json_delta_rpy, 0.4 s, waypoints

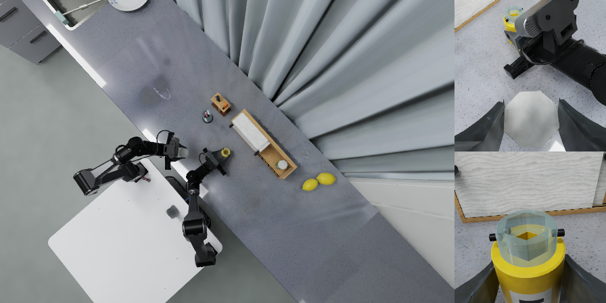R 425 38 32, 97 -4 -24, -4 -100 -1, 44. L 273 164 150, 49 -51 -71, -72 -70 0, 43. Camera 358 -55 1299, 6 7 -100, 75 -66 0

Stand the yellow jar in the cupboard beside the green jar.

{"right": {"position": {"x": 0.5, "y": 6.3, "z": 25.4}, "rotation": {"roll": -0.5, "pitch": 0.1, "yaw": 9.9}, "grip": 0.00}, "left": {"position": {"x": -0.1, "y": -0.2, "z": 0.0}, "grip": 0.00}}
